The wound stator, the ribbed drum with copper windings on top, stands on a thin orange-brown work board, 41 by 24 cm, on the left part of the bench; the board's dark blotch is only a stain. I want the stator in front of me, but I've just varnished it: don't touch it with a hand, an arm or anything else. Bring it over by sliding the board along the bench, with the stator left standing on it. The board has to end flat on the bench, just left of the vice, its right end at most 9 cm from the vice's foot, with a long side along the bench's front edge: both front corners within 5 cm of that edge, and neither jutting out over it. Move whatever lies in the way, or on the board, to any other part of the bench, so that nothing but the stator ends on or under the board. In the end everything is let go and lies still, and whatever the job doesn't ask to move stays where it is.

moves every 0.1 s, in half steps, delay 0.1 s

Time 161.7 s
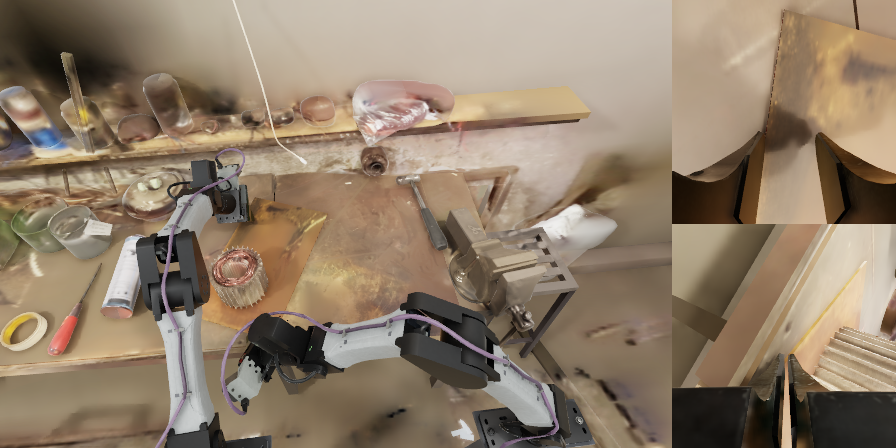C551 R444701327421559519450421535004 L429700418523575562597479489041

R553544472488498482500 L560534460478514480500
R558556470486498477500 L560534460478512480500
R561566469484498471500 L560534460478512480500
R564572473485500470500 L560534460478514480500
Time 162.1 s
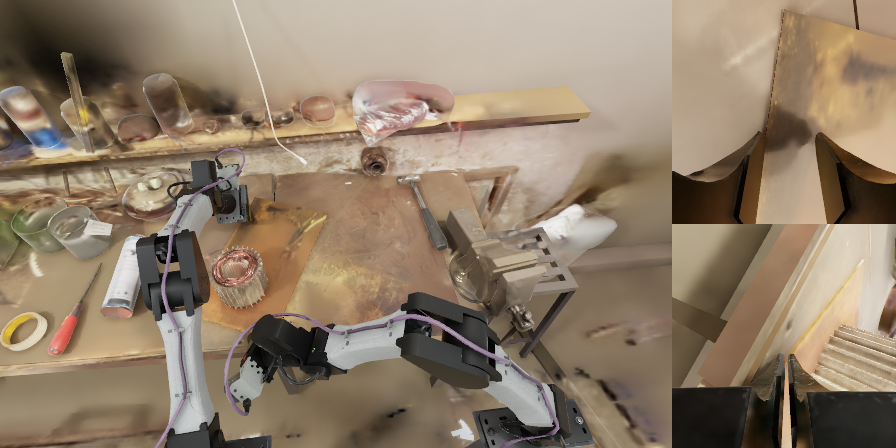C551 R445701327420557519451420535003 L429700418523575562597479489041

R569578475484500467500 L560534460478514480500
R571576486485504468500 L560534460478514480500
R574572501488506467500 L560534460478514480500
R574566514490510467500 L560534460478512480500
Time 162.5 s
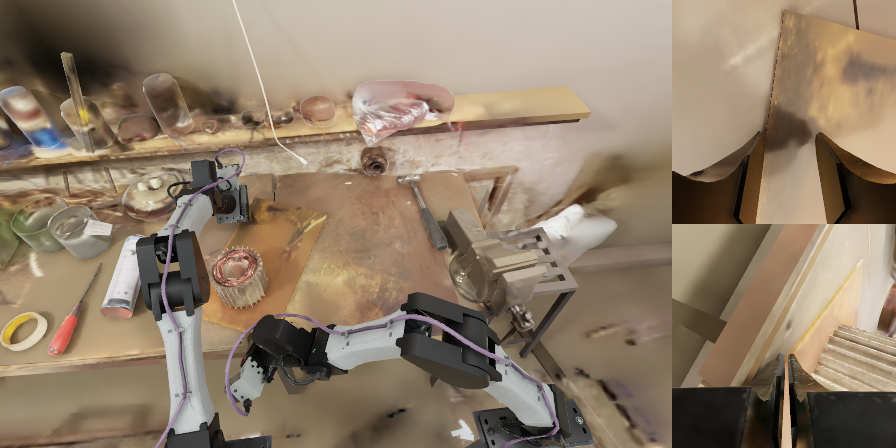C551 R445701327420557519452420535003 L429700418523575562597479489041

R576560526494514469500 L560534460478514480500
R576556532495516472500 L560534460478514480500
R578552542496518472500 L560534460478512480500
R579550549498520473500 L560534460478514480500
R580546558500522474500 L560534460478514480500
R581548556499522471500 L560532460478512480500
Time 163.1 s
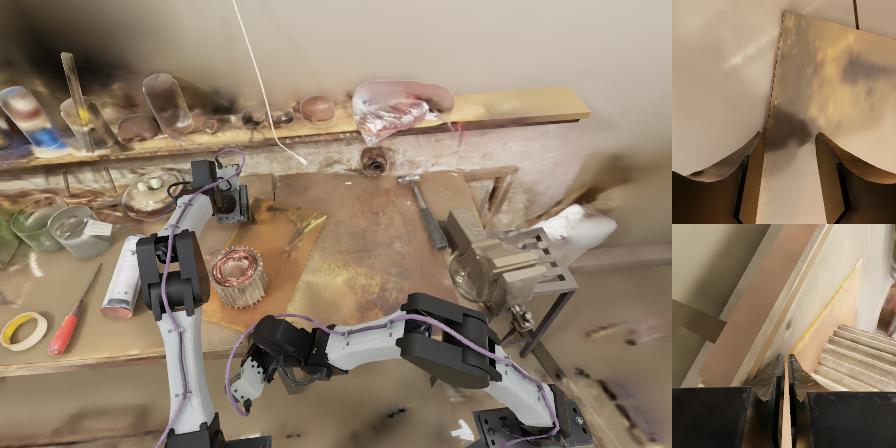C551 R445701327420556519452420535003 L429700418523575562597479489041

R579546555499522471500 L560534460478512480500
R579548555499522471500 L560534460478514480500
R579548555499522471500 L560532460478514480500
R579548555499522471500 L560532460478512480500
R579546555499522471500 L560532460478512480500
R578546552499520471500 L560534460478512480500
R575546553498520473500 L558534461478512480500
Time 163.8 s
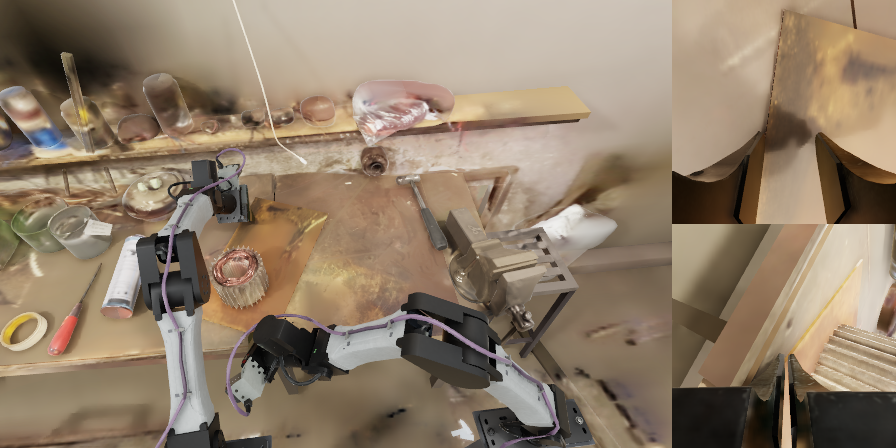C551 R445701327420556519452420535004 L429700418524575562597479489041

R575546553500520474500 L556534461478512480500
R573546553498520473500 L556534461478512480500
R573546553498520473500 L556534461478512480500
R573546553498520473500 L554536460478512480500
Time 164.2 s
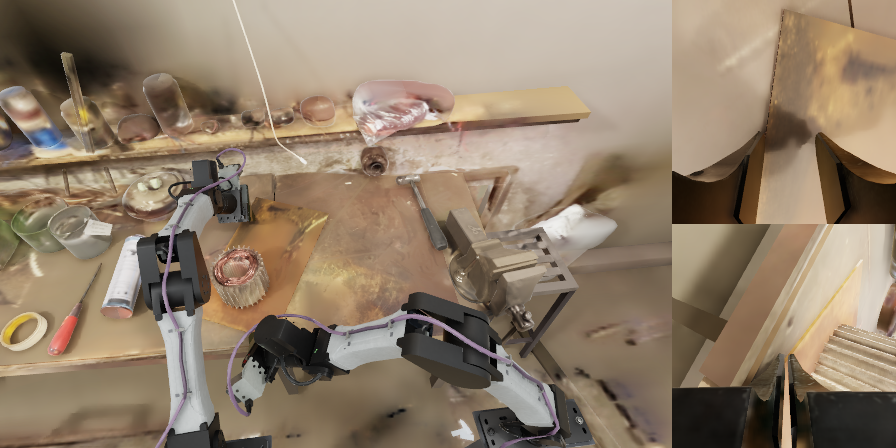C551 R445701327420556519452419535004 L429700418524575562597479488041

R573546553498520473500 L554536460478512480500
R570540560500522474500 L557534463480512481500
R565534567501522477500 L560532467481514479500
R569534573501524477500 L563532470483514480500
R571534578502524475500 L566530472485516479500
R573534579500524474500 L575530477487518479500
R574534581499524471500 L586530482487520479500
R575536584499524471500 L601532486488522477500
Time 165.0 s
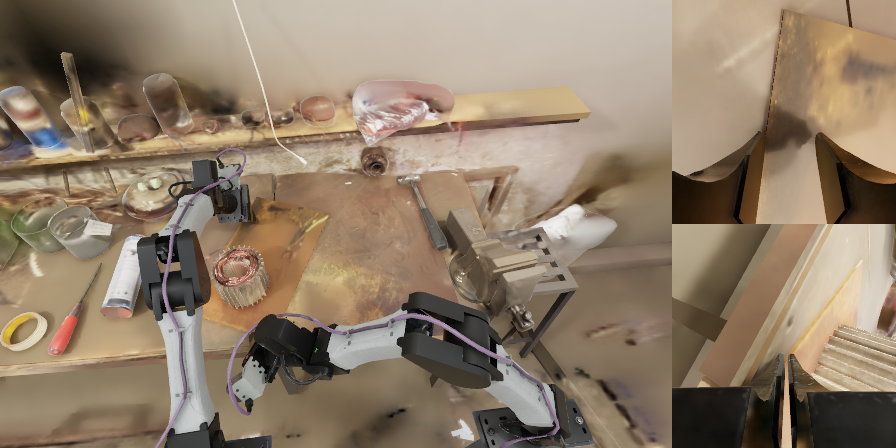C551 R446701328420556519452420535004 L430700418525574562597478487041

R575534584501526472500 L611534488490524478500
R576536582501526472500 L612534487490524478500
R576538578501524472500 L608536485487524479500
R575538575500524474500 L604536485487524479500
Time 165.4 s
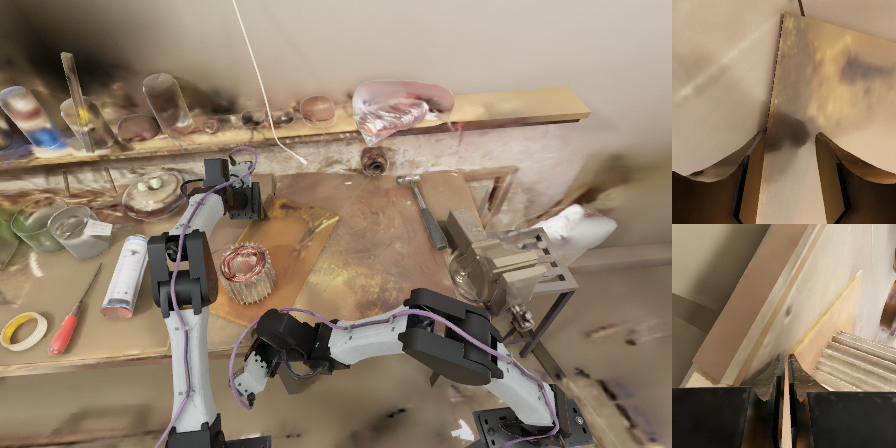C551 R447701330420557519451420536003 L439699421530571563595477480041

R574540572498522473500 L601538482486522481500
R573540568498522473500 L601538477486522481500
R573542563498520473500 L602540476485524483500
R572542561496520472500 L604542474484524482500
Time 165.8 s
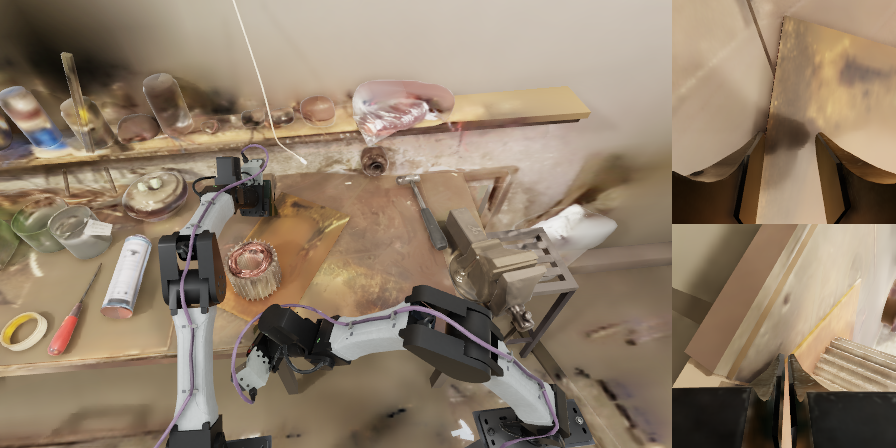C551 R448701333421558520451420536003 L446699424535569564594476474041

R573544559496520472500 L607544473485526483500
R572544556496518474500 L606544471485526483500
R571546554496518474500 L603546467484526482500
R571546552494516474500 L603546467484526482500
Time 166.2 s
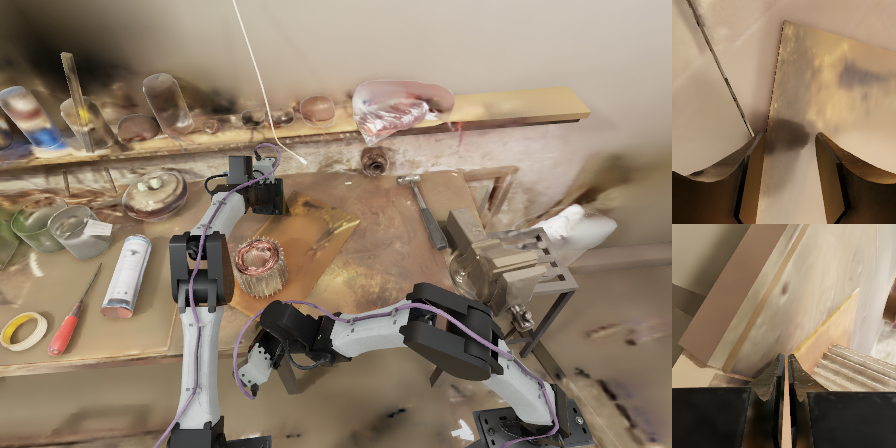C551 R448701334421558521451421536003 L455699426540566563592476467041

R572548550494516474500 L604548466484526482500
R570548545494514474500 L598548463483526484500
R569548542494514474500 L592550463483524484500
R568548540494514474500 L575550460480520485500
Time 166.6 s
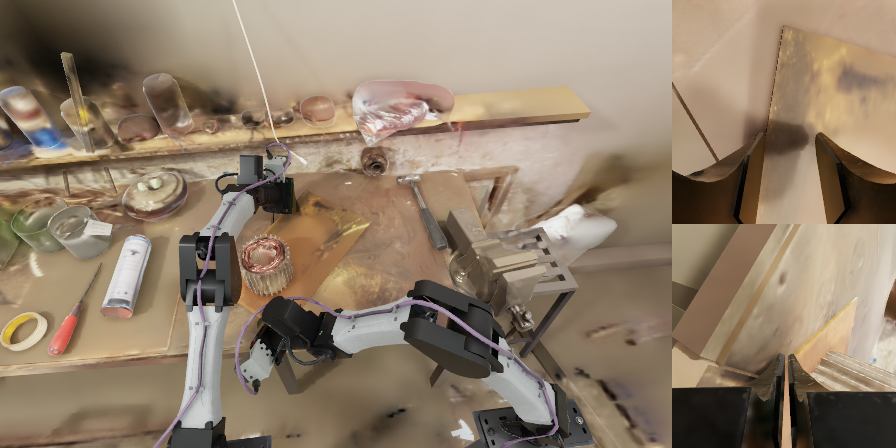C551 R449701336421558521451421537003 L463699428545564562589476461041

R565548536494514474500 L561550458479518487500
R566548534494514474500 L553550457479516489500
R566548534494514474500 L551550456477514488500
R566548534494514474500 L551550456477514488500
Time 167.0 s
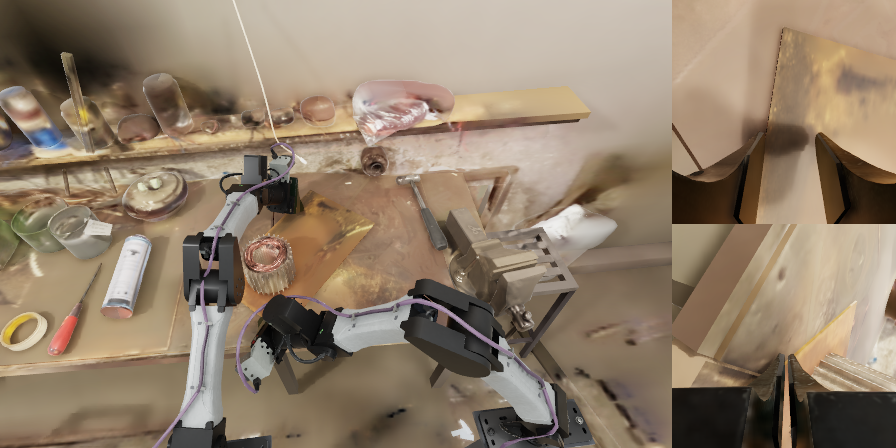C551 R449701337421558521451421537003 L465699428547563562588475459041

R566548534494514474500 L550550458477514488500
R566548534494514474500 L551550456477514488500
R564548534494514474500 L551550456477514488500
R564548534494514474500 L549550456479514489500
R564548534494514474500 L549550456479514489500
R562546528498506475500 L554548455477516488500
R559544525499496476500 L559542453478516486500
R559546520499488476500 L572540452478518486500
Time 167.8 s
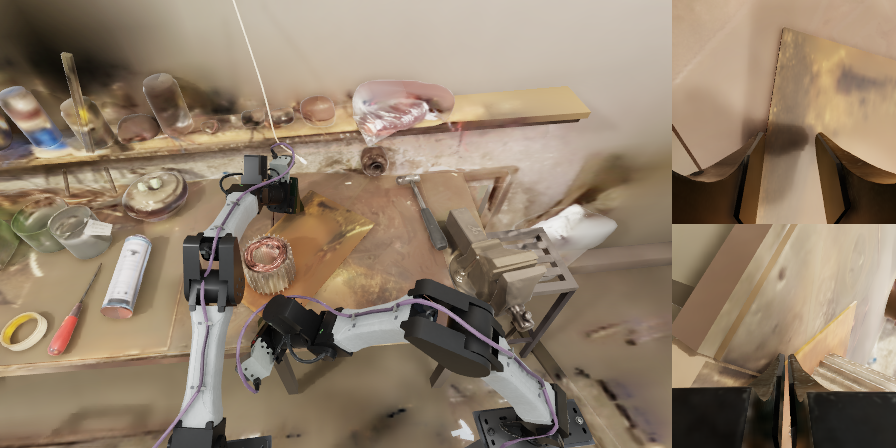C551 R449701337421558520450421536003 L465699428547563562588475459041

R560548517499482476500 L586538451478520484500
R562550518501480477500 L604540448480520485500
R564552518502480475500 L616542447481520488500
R564552518499488476500 L625544444481518490500
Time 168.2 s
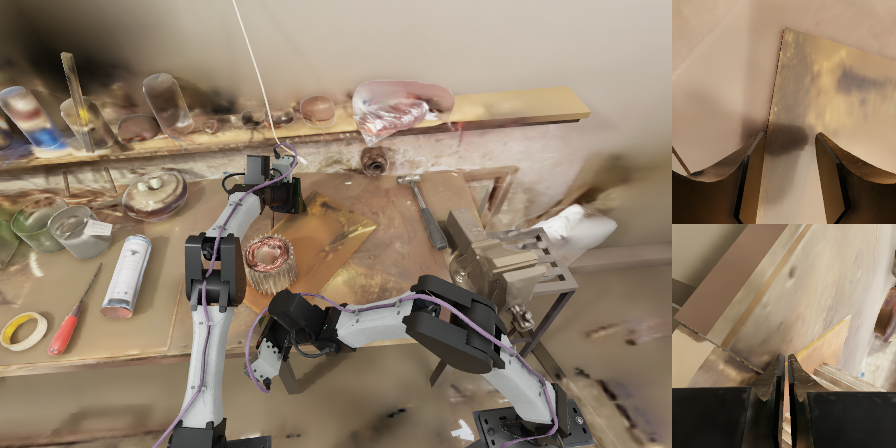C551 R450701337420558513446420527003 L467699428548563562587475458041

R566552519496496474500 L642546443482520490500
R568552520493504475500 L658546439483524489500
R569552521491506475500 L676546433483530489500
R569552521491508475500 L693546429483536489500
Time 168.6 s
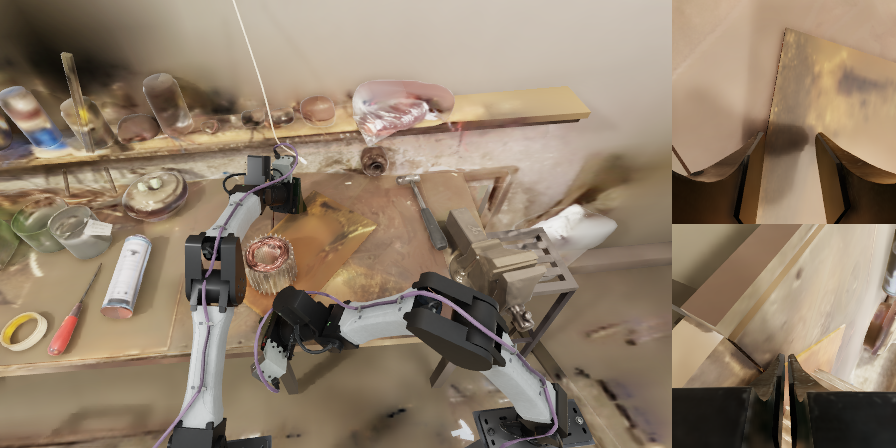C551 R450701336418557508445419520003 L467699428547563562588475459041

R569550521491510475500 L710546424484542487500
R569550521491510475500 L718546421484544487500
R569550521489510474500 L728546418484546487500
R568552520489510474500 L726546417484546487500
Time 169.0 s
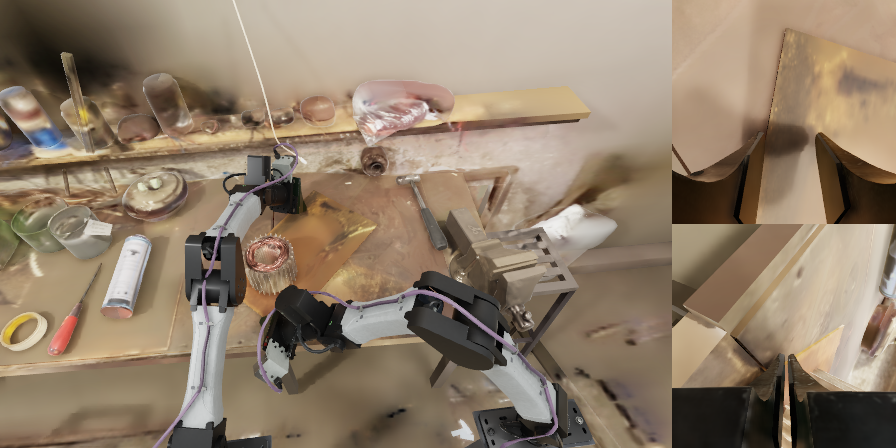C551 R451701336418557507445419519003 L467699428547563562588475459041

R568552520489512474500 L726546417484546487500
R568552520490512472500 L725546419484546487500
R567552522492512473500 L725546419484546487500
R565552521492512473500 L725546419484546487500
R565552521490512472500 L725546419484546487500
R565552521490512472500 L725546419484546487500
R565552521490512472500 L726546417484546487500
R565552521490512472500 L500500500500500500500
R565552521490512472500
R565552521490512472500 L518502494
R565552521490512472500 L521504491
R565552521490512472500 L519504491
R565552521490512472500 L517504490
R565552521490512472500 L516504487
R565552521490512472500 L516502487
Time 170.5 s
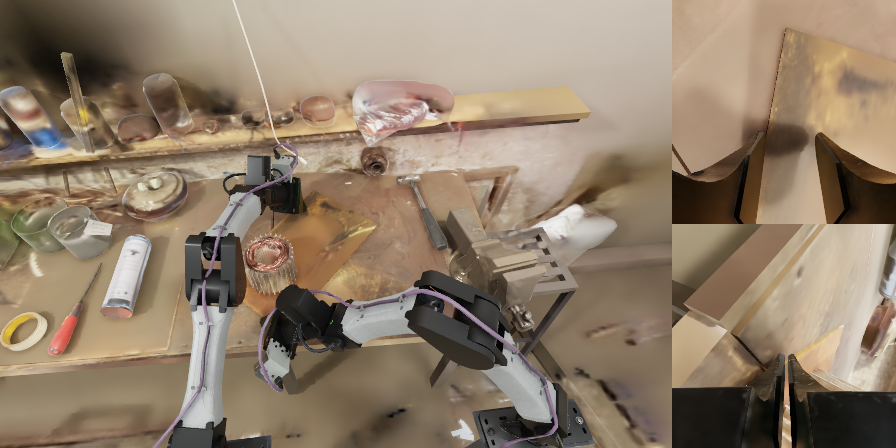C551 R451701336418557506445419519003 L467699428547562563588475459041

R565552521490512472500 L514502487
R566552519490512472500 L514502487
R565552521490512472500 L514502487
R548536505491506481500 L496492490497500501500
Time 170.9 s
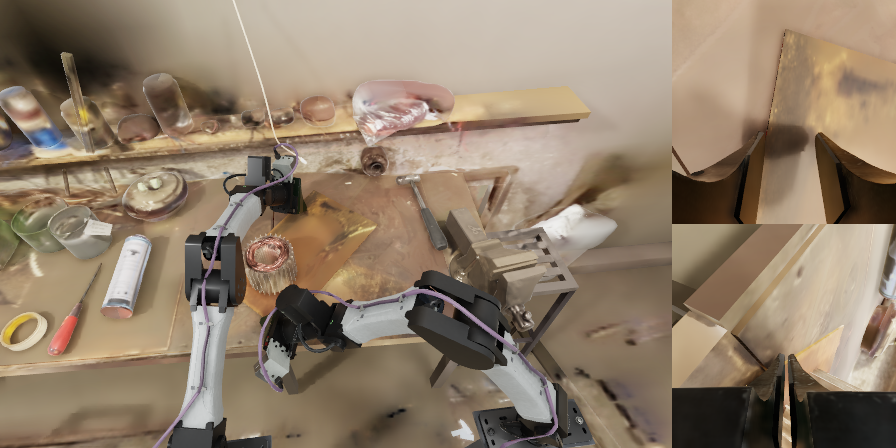C551 R451701336418557506445419519003 L467699428547562563588476459041

R528520490490498487500 L479482493498496504500
R513498484492494494500 L469460496507496503500
R499480476492492499500 L460438498516496503500
R506468476492492499500 L449426487522502505465
R512456477492492499500 L441412480525508508465
R523448477493494497500 L448406474528520512480
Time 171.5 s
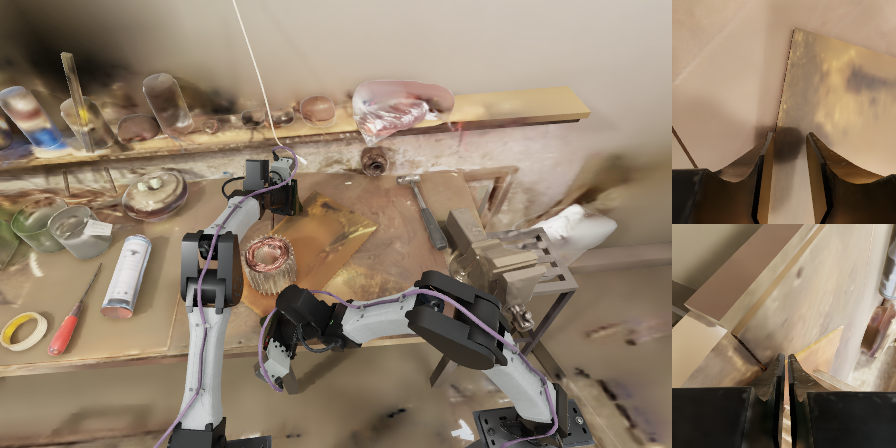C551 R451700336418557506445419519003 L465699427545560566588479458015

R531440478492494499500 L457402479534528517500
R543444481493494501500 L454400496542534524500
R551452482493494501500 L447400508547536527500
R556464480491494501500 L441400521552536531500
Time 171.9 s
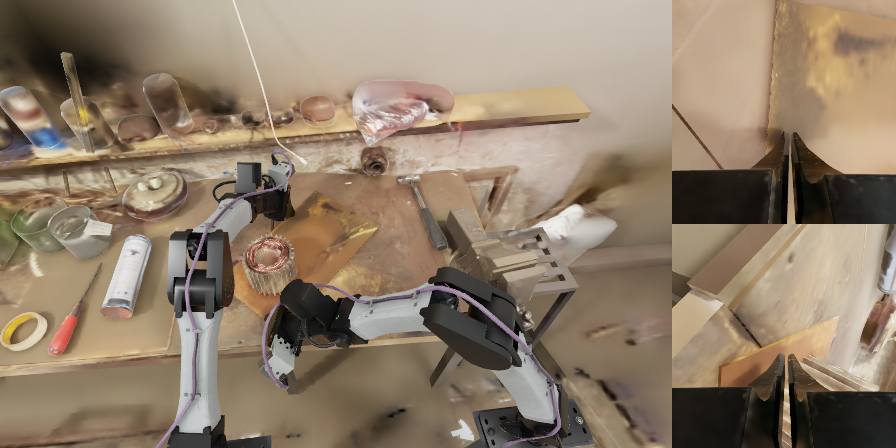C551 R456696336419558506444420521003 L463696420551560562582487445002

R554470479491492501500 L441404521552536531500
R551470476490490502500 L447410523551538533500
R549468477491490505500 L454412522550538532500
R542468477493488506500 L459416526550540532500
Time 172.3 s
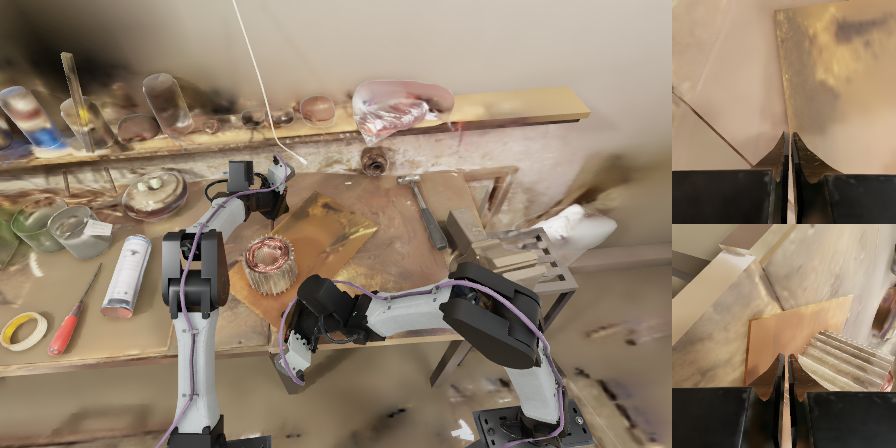C551 R465695338421561507442422524003 L460694422555557561571506430002

R535470478495488507500 L461420531551538533500
R526470479496486509500 L462428538551538533500
R524472480496486509500 L464450535547538533500
R511468479497486512500 L464462528535526526500
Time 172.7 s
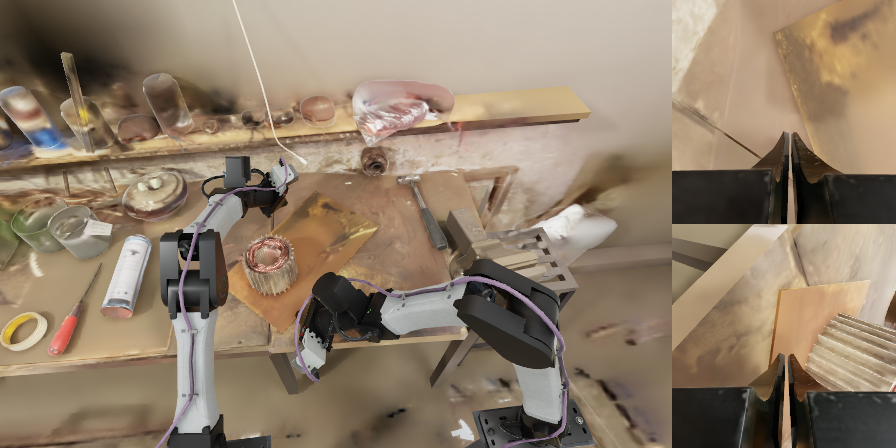C551 R473697339423563507440424526003 L459689424560553559553529420002

R497460477499486513500 L462480519522516516500
R488456473498486514500 L461494510511506509500
R486456472498486514500 L461494510508502506500
R488456473498486514500 L460488512507500503500
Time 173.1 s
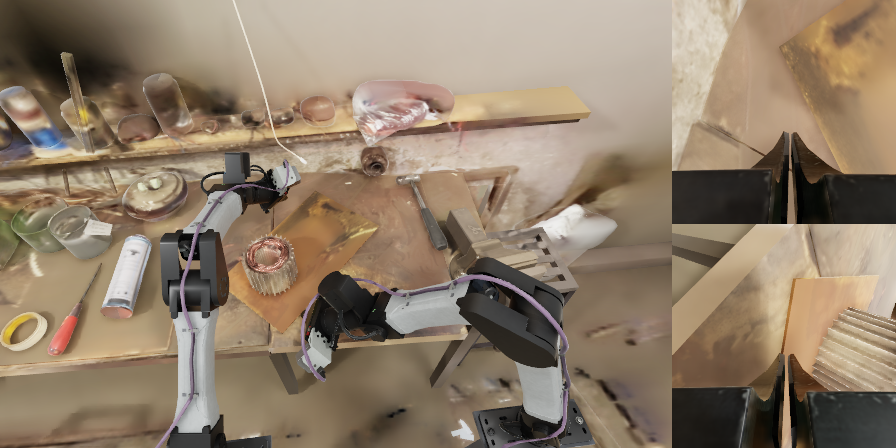C551 R475698339423564507440425527003 L460687426562552558542540419002

R488456473498486514500 L460486512507498503500
R488462477499488513500 L465486511506498502500
R490476483499490508500 L477490508
R497496488499494502500 L496492505
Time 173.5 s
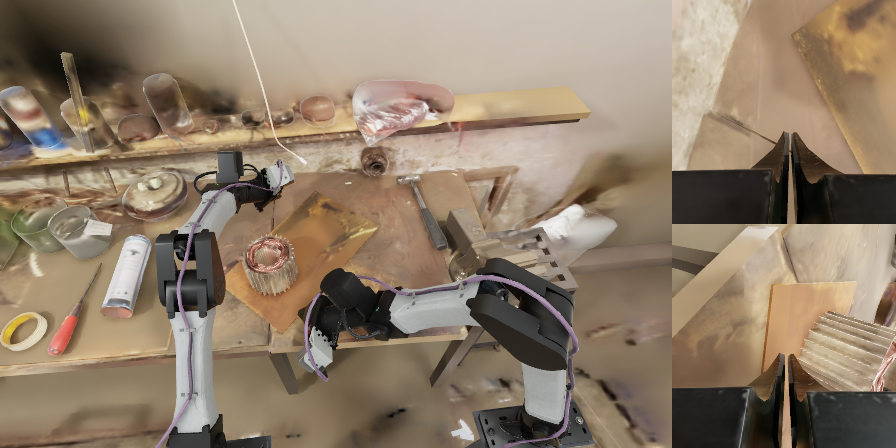C551 R474692337419559504444421524003 L455686427561552560543542420002

R501508492 L507498499
R502508496 L510504498
R502506501 L508504497
R500504500 L505504498
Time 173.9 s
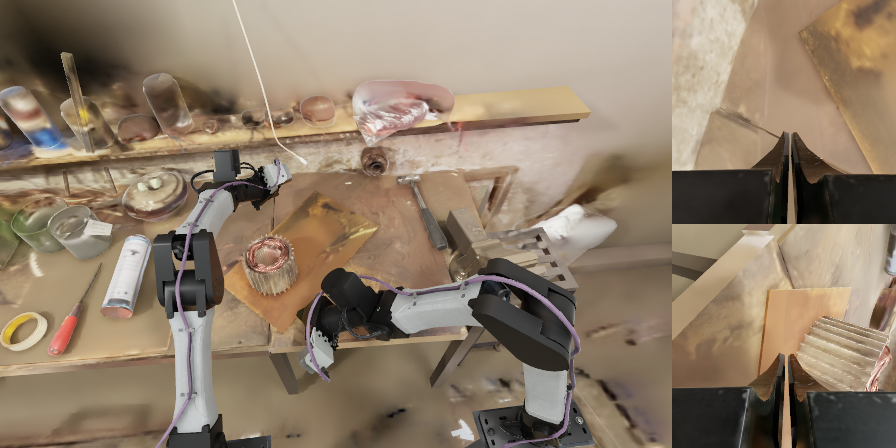C551 R474692336419558502444421524003 L454685428561551560542543420002

R500504500 L503504499
R500504500
R500504500
R502504501
R502504501
R500504500
R500504500
R502504501
R502504501
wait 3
R502516501 L514518497494504500500
R502530501502504496500 L528538495487508499500
R501540503502506496500 L537552494485510500500
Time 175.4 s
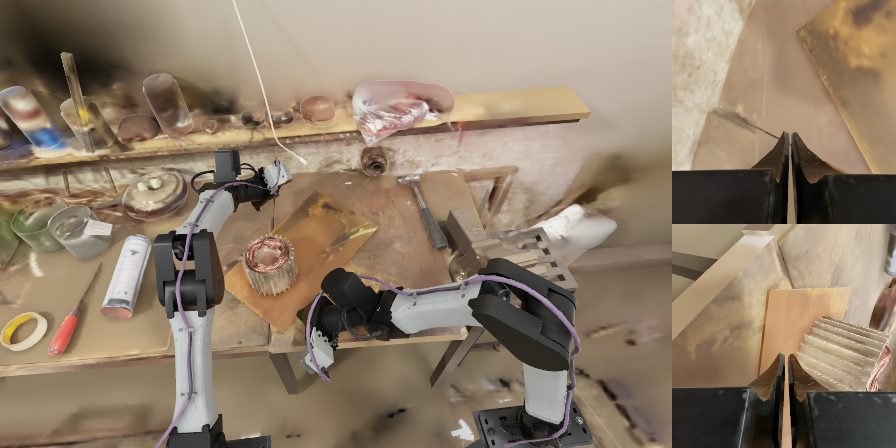C551 R474692336419558502444421524003 L454686428561552559542542420002

R502550505504508495500 L543556492485512500500
R501554507503506497500 L536542496488512502500
R501550507503506497500 L526528505493508501500
R499540508503506499500 L518518510497506501500
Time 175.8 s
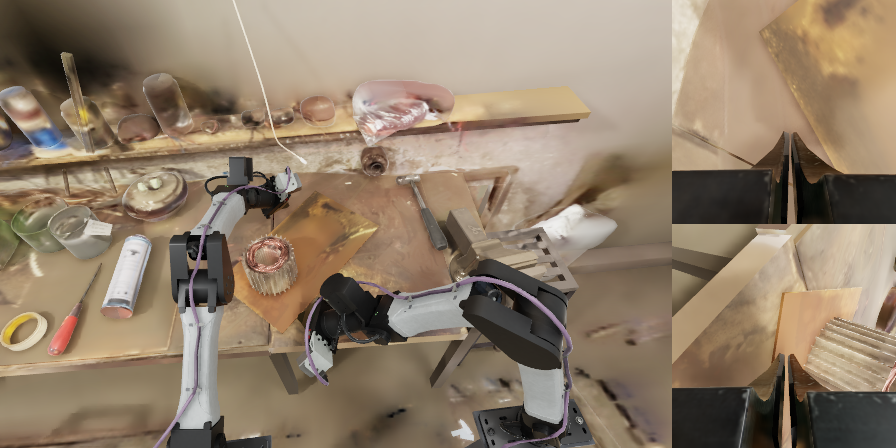C551 R474696336420560504443422524003 L460696427564557551538534414002

R496534509 L513518510
R501540503501504498500 L508522501497502501500
R509548499498504495500 L505528493495502502500
R515552495495504491500 L504532486490500502500
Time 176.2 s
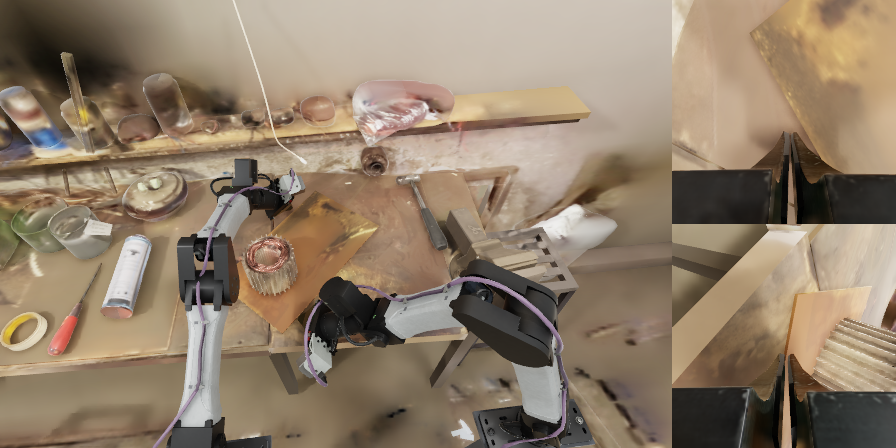C551 R474700337420560505442422524003 L462700428565558550537533413002

R521556491492504488500 L505546478486500503500
R517554496492504488500 L515552469482502501500
R513556499492506488500 L525558461478504500500
R509552504494506489500 L535558454477504497500
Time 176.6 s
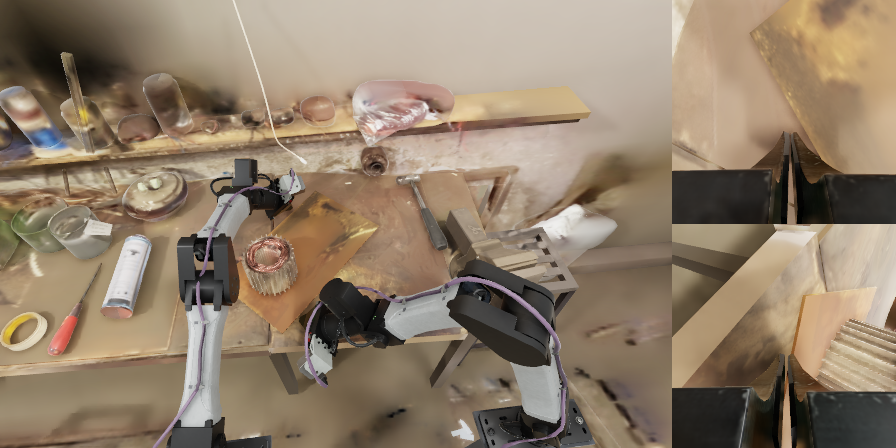C551 R474701337421561505442422524003 L462700428565558550537533413002

R503548508496506490500 L543560449477506497500
R502546510496506490500 L547560446476508496500
R505542509496506490500 L549558445473508497500
R508542506496506490500 L545558445471506496500
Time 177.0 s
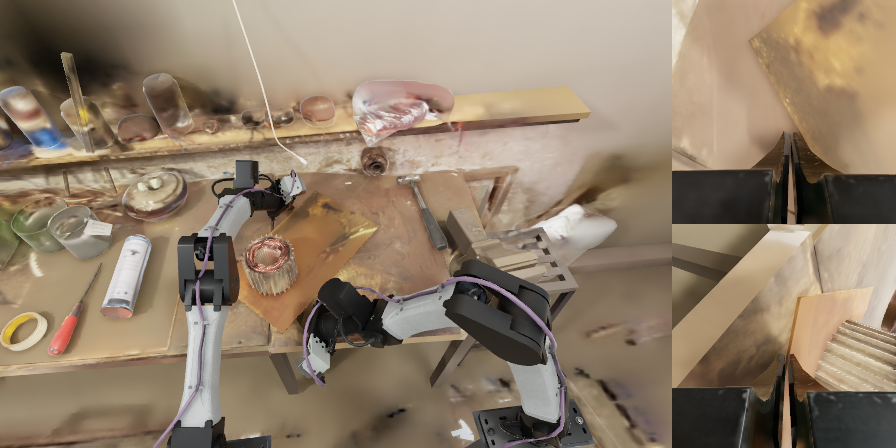C551 R472701338420560505443421523003 L464700428566556550536535413002

R511542505494506489500 L535558448470504498500
R511542505494506489500 L529558447470502498500
R511542505494504489500 L529558447470502498500
R511542505494504489500 L529558447470502498500
R511542505494506489500 L529558447470502498500
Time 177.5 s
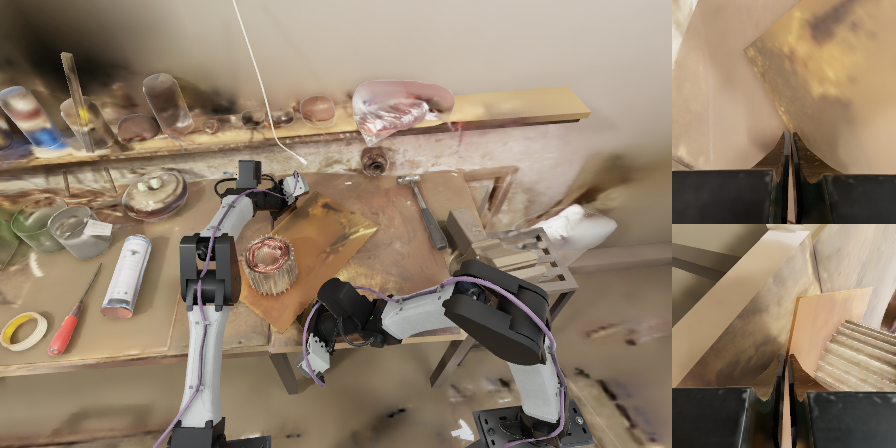C551 R472701338420559506443421523003 L465700428567556549535535413002

R514542502494506489500 L529558447470502498500
R518542499494504489500 L529558447470502498500
R518542499494504489500 L529558447470502498500
R517540496493504491500 L541552444470506494500
R517538492491502490500 L556544439470510489500
R517538492491502490500 L570540436468512489500
R517538492491502490500 L584538434468514489500
R517540490493504491500 L598538433467512490500
R519540491493504491500 L610540434466512492500
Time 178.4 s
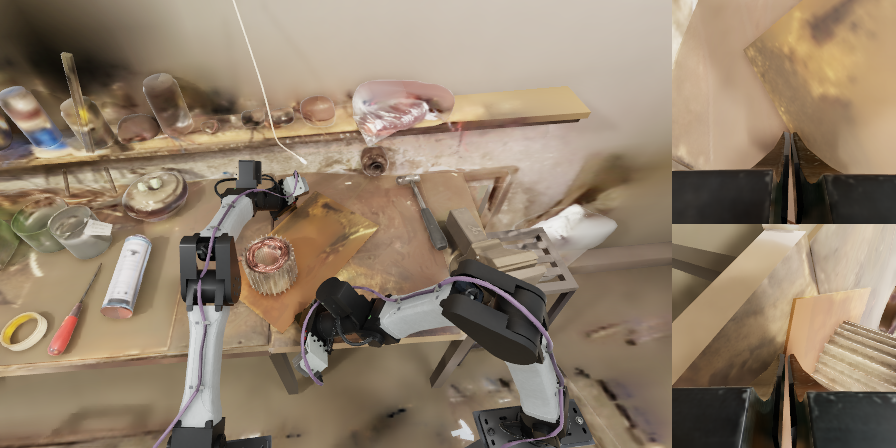C551 R471701338420559506443421523003 L465700428567556549535535413002

R520540489493506491500 L622542432467512495500
R521540487493504491500 L629542431465512496500
R521540487493506491500 L628546428465512496500
R523540486494506489500 L623548426464512498505
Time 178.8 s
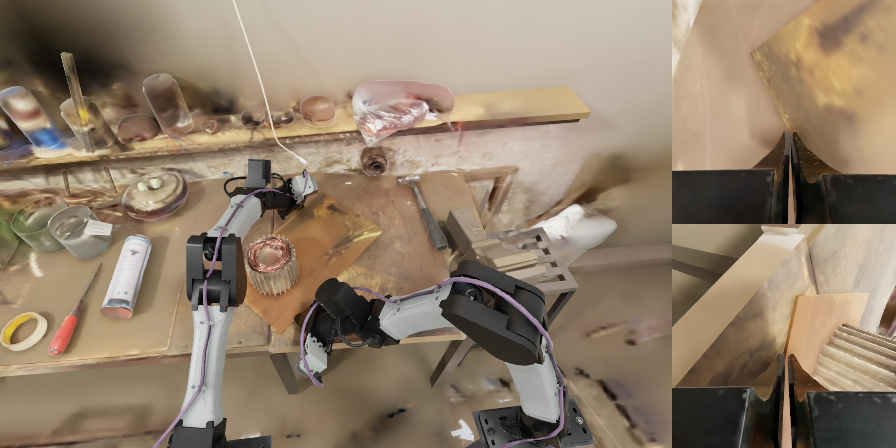C551 R471701338419559506444421523003 L473699428567556549534535413001

R523540486494506489500 L600550434467508501500
R526540485494506489500 L559552449470500505500
R525540482491504490500 L532554461473492508500
R526540480491504490500 L524554469476490511500
